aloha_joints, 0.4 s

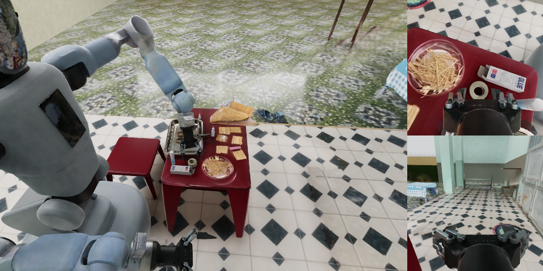R joints -73 81 31 116 7 -25 -6, 543 -205 160, 96 15 -26, 16 -99 2, 103. L joints -42 -24 110 -102 -53 17 26, 404 254 19, 14 -39 -91, -94 -34 0, 60. Camera 521 -424 827, -7 73 -68, 100 9 0
[-0.725, -0.421, 1.916, -1.777, -0.933, 0.303, 0.446, 0.58, -1.282, 1.406, 0.544, 2.028, 0.128, -0.442, -0.101, 1.00]

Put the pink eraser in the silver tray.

[-0.863, -0.386, 1.906, -1.741, -0.889, 0.360, 0.629, 0.58, -1.282, 1.406, 0.544, 2.028, 0.128, -0.442, -0.101, 1.00]
